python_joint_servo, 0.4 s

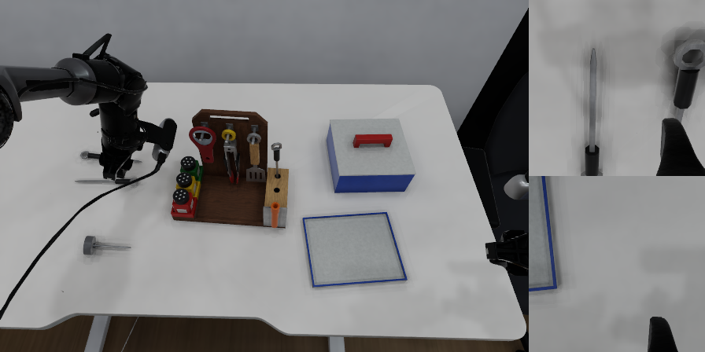R joints -21 68 -23 16 30 -33, 206 -353 157, 33 0 -94, -1 -100 0, 36. L joints -13 130 -87 23 56 64, 413 279 65, 0 30 -95, -100 1 0, 32. Camera 9 -10 634, 56 1 -83, 2 -100 0
right.servo_j([-0.362, 1.194, -0.396, 0.287, 0.528, -0.574])
right.gripper.move(0.036)
left.servo_j([-0.219, 2.277, -1.515, 0.393, 0.986, 1.120])
left.gripper.move(0.032)

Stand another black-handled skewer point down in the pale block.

right.gripper.move(0.037)
left.servo_j([-0.188, 2.376, -1.493, 0.441, 0.874, 1.084])
left.gripper.move(0.033)
